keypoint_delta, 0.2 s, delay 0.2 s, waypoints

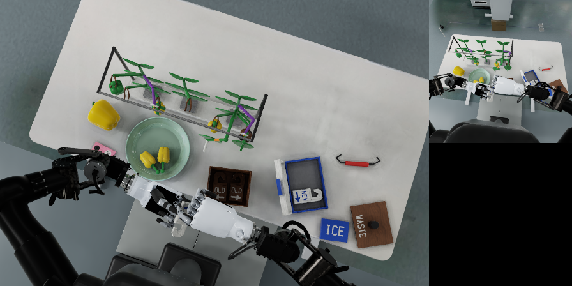R -62 1228 1, -70 70 16, -68 -71 16, 48, tips -27 111 188, -31 179 207, -38 125 157, -59 130 148, -79 136 140. L -76 1238 -10, 62 -67 -40, 68 72 -15, 41, tips 9 109 197, 11 184 203, 23 127 151, 45 133 146, 66 138 140. Camera 1560, 0 99 13, 100 0 0

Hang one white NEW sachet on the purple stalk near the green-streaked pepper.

R526474494505506498495496500t500501500i500500500 L500500500489489501510511496t500500500i500500500
